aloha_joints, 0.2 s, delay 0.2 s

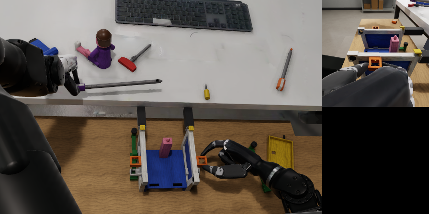R joints -9 -5 4 6 -23 9 34, 385 -23 -26, -6 94 -34, 100 6 0, 23, tips -22 92 167, -23 137 174, -27 102 120, -46 104 116, -64 103 111. L joints -89 43 -135 15 -62 10 22, 525 282 41, 1 -34 -94, 98 18 -5, 16, tips -5 95 163, -4 134 173, 7 99 121, 26 105 118, 44 109 116. Camera 8 192 713, 57 -13 -81, -2 -99 14
[-1.556, 0.755, -2.353, 0.265, -1.083, 0.175, 0.393, 0.18, -0.005, 0.095, 0.163, -0.004, 0.134, 0.173, 0.007, 0.099, 0.121, 0.026, 0.105, 0.118, 0.044, 0.109, 0.116, -0.166, -0.089, 0.070, 0.098, -0.409, 0.153, 0.599, 0.25, -0.022, 0.092, 0.167, -0.023, 0.137, 0.174, -0.027, 0.102, 0.120, -0.046, 0.104, 0.116, -0.064, 0.103, 0.111]

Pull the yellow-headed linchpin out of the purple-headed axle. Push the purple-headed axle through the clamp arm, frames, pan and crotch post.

[-1.477, 0.875, -2.340, 0.225, -1.025, 0.131, 0.432, 0.00, -0.005, 0.094, 0.163, -0.004, 0.134, 0.173, 0.007, 0.099, 0.122, 0.026, 0.105, 0.118, 0.044, 0.109, 0.116, -0.166, -0.089, 0.069, 0.098, -0.410, 0.153, 0.599, 0.00, -0.022, 0.092, 0.167, -0.023, 0.137, 0.174, -0.027, 0.102, 0.120, -0.046, 0.104, 0.116, -0.064, 0.103, 0.111]
